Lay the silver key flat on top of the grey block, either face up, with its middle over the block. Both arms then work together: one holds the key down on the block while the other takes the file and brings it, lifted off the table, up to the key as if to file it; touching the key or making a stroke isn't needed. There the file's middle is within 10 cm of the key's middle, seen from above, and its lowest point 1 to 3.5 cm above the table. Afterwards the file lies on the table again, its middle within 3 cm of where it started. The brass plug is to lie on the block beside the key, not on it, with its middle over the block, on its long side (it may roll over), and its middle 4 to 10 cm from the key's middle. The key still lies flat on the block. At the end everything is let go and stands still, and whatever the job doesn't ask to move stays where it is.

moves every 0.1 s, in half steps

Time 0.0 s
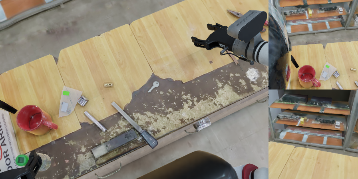C573 R552692356447561559575501566063e607671266 L445629254483582554595499531063e423582177

R488510488496488489473
R476520476494476480473
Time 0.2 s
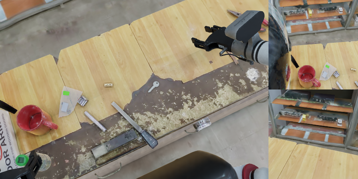C573 R551693354447565555572499570047e608670268 L445629254483582554595499531063e423582177

R469522472494470475483
R473522472495470473500
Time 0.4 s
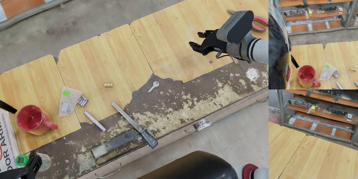C573 R548696351448571548564495577037e609668273 L445629254483582554595499531063e423582177

R473522472493470473500
R473522472492472474500
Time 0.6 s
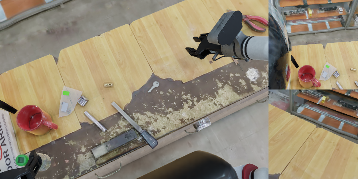C573 R545699348450577540555492583037e608665278 L445629254483582554595499531063e423582177

R470520473494470475500
R472522474495470473500
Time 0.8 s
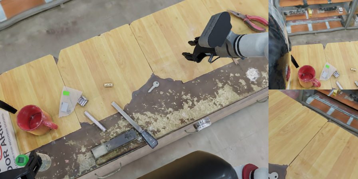C573 R542701345453582533545489589037e607662283 L445629254483582554595499531063e423582177

R472520474495470473500
R472520474495470473500
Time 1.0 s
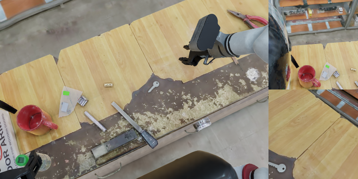C573 R539704342458587527534488593037e604660289 L445629254483582554595499531063e423582177

R472520474494472475500
R472520474494472475500
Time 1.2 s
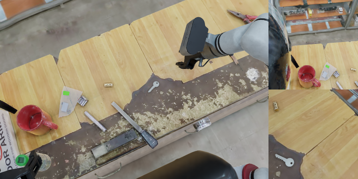C573 R536706339464591520523488597037e600657293 L445629254483582554595499531063e423582177

R472520474492470474500
R470520473492470474500
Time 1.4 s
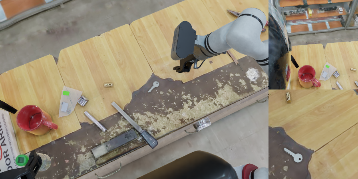C573 R535708337469594515514489598037e597655297 L445629254483582554595499531063e423582177

R470520473494470475500
R469520472494470475500
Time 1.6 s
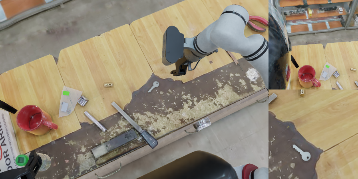C573 R532710334476597510503490599037e591652301 L445629254483582554595499531063e423582177

R479512484496484485500
R480508486497486488500
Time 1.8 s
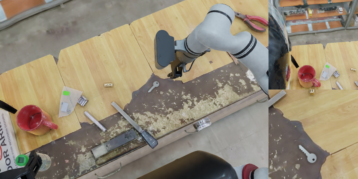C573 R529712332483598506494493600037e585650303 L445629254483582554595499531063e423582177

R486514483497482483500
R478512481496480485500
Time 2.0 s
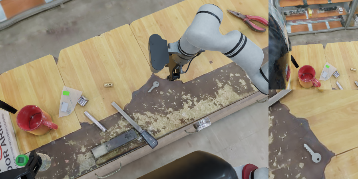C573 R528713331487599505489494599037e581649304 L445629254483582554595499531063e423582177

R487508490497490492500
R491506491499492493500
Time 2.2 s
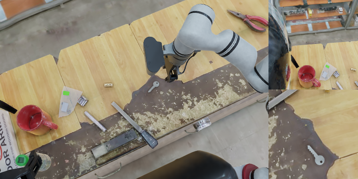C573 R527714329491600503484496599037e578648305 L445629254483582554595499531063e423582177

R493508490498490490500
R487506490497490492500
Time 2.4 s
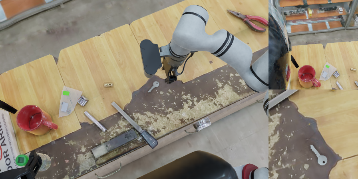C573 R526715329494600502480497598037e575648305 L445629254483582554595499531063e423582177

R489506491499492493500
R492508490499490493500
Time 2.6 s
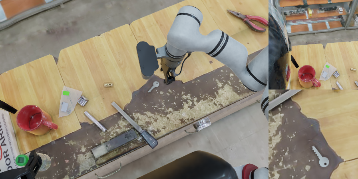C573 R525715328497600501477498597037e573647306 L445629254483582554595499531063e423582177

R492508490497490492500
R494506493498494495500
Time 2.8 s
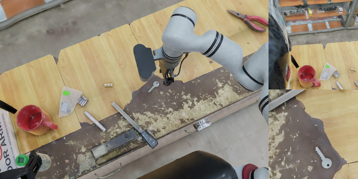C573 R525716327499600500475499597037e571647306 L445629254483582554595499531063e423582177

R495502496
hold
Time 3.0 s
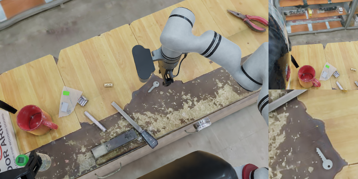C573 R524716327499600500474500597037e570647306 L445629254483582554595499531063e423582177

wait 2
R493510497
R485522493
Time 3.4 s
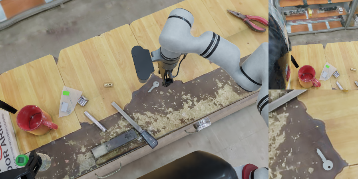C573 R523718326500600500474500596037e569647305 L445629254483582554595499531063e423582177

R482528492
R482528492
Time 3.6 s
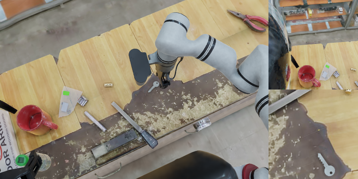C573 R522720326500600500474500596037e568648305 L445629254483582554595499531063e423582177

R488516497
R491516496
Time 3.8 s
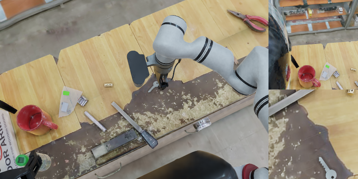C573 R521722325500600500474500596037e567649304 L445629254483582554595499531063e423582177

R492518499
R494520495
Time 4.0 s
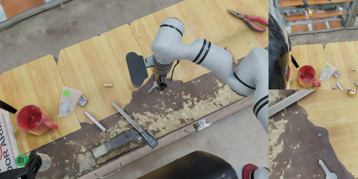C573 R520724325500600500474500596037e567650304 L445629254483582554595499531063e423582177

R496512498
R498510499
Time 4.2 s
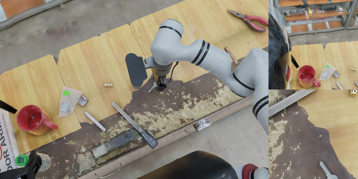C573 R519725325500600500474500596037e566650303 L445629254483582554595499531063e423582177

R498512499
R498514499
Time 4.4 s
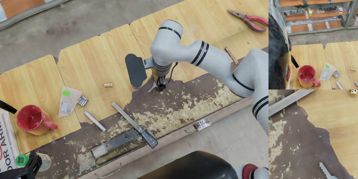C573 R519726325500600500474500596037e566650303 L445629254483582554595499531063e423582177

R501516498
R500514500
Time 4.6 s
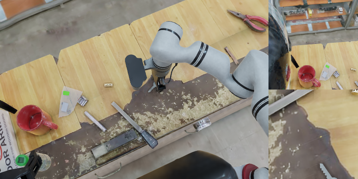C573 R519727325500600500474500596037e566651303 L445629254483582554595499531063e423582177

R501508498
hold
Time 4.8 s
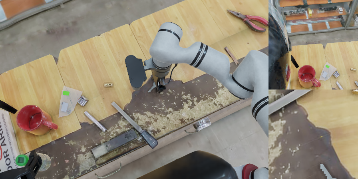C573 R519728325500600500474500596037e566651303 L445629254483582554595499531063e423582177

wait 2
R500506500
R498510499499498497500
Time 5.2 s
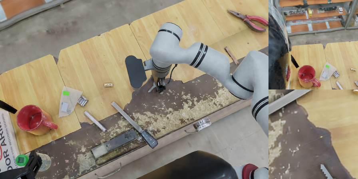C573 R519729325500600500473500596037e566651302 L445629254483582554595499531063e423582177

R498510499
R496506500
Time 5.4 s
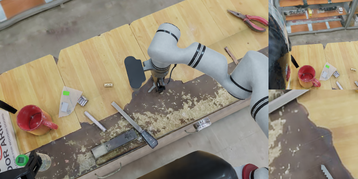C573 R519729325501600500473501596037e565651302 L445629254483582554595499531063e423582177

R500500500
hold
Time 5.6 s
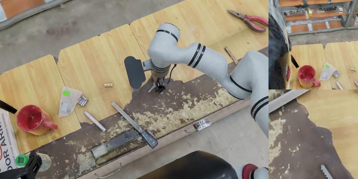C573 R519729325501600500473500596036e565651302 L445629254483582554595499531063e423582177

hold
hold
R500502500
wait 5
R500504500500500500495
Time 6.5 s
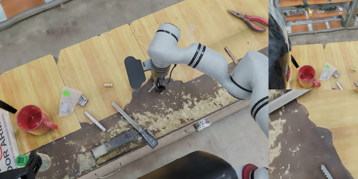C573 R519729325501600500473500596035e565651302 L445629254483582554595499531063e423582177

R500506500500500500495
R500506500500500500494
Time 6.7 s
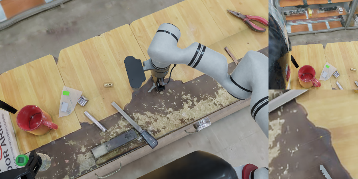C573 R519729325501600500473500596032e565651302 L445629254483582554595499531063e423582177

R502506496498500499494
R502502496498500499495
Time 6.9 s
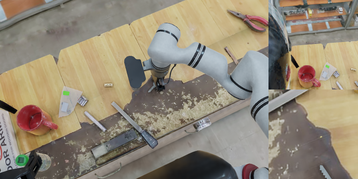C573 R519729325501600500473500596028e565651302 L445629254483582554595499531063e423582177

R502500496498500499494
R502500496498500499494
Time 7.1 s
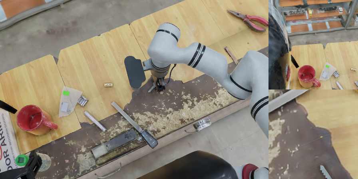C573 R519730325501600500473500596026e565651302 L445629254483582554595499531063e423582177

R502500496500500500494
R501500498500500500494
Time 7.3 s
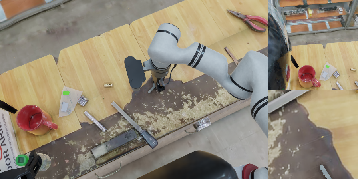C573 R519730325501600500473501596021e565651302 L445629254483582554595499531063e423582177

R502500501501500498494
R502500501501500498495
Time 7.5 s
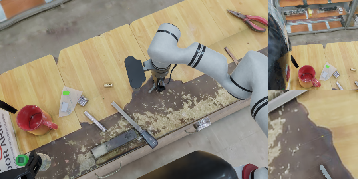C573 R519730325501600500473501596021e565651302 L445629254483582554595499531063e423582177

R500500500500500500495
R498500499500500500507
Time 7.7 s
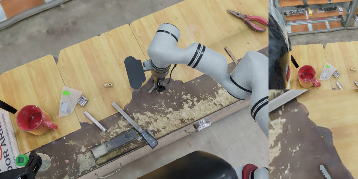C573 R519730325501600500473501596021e565651302 L445629254483582554595499531063e423582177

hold
R495472496500504500490
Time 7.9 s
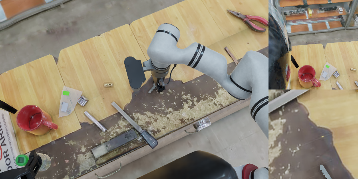C573 R519729324501600500473501596021e565651302 L445629254483582554595499531063e423582177

R494442493
R479444475501506503490
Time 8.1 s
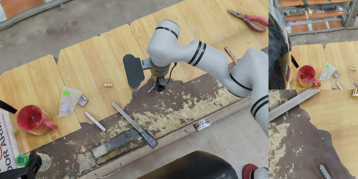C573 R518723323501600500476501597020e564650303 L445629254483582554595499531063e423582177

R470462455502510501490
R463470441500510500490
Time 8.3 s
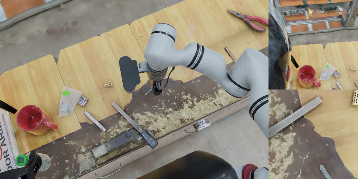C573 R515720318501600500480500598020e562650303 L445629254483582554595499531063e423582177

R459480440500510500490
R458492439500508500490
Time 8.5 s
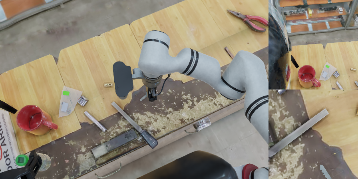C573 R512718313501600500484500599020e559650302 L445629254483582554595499531063e423582177

R458498437499508502490
R473498459
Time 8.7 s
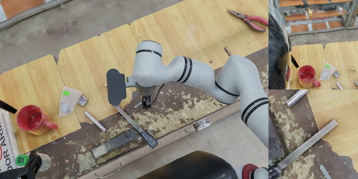C573 R507718306500600500488500599020e555651299 L445629254483582554595499531063e423582177

R473498457500504500490e479490497
R466498449501508498490e471486496
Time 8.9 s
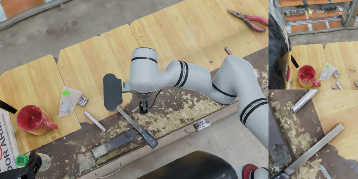C573 R506718303501600500490500600020e554651299 L445629254483582554595499531063e423582177

R456494438500506500490
R473496459
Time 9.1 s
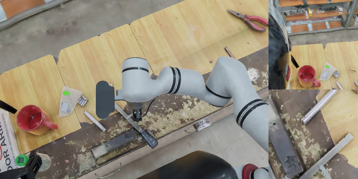C573 R501717296501600500493501600020e549650297 L445629254483582554595499531063e423582177

R473498457500504500490
R468498450502510501490e469486490
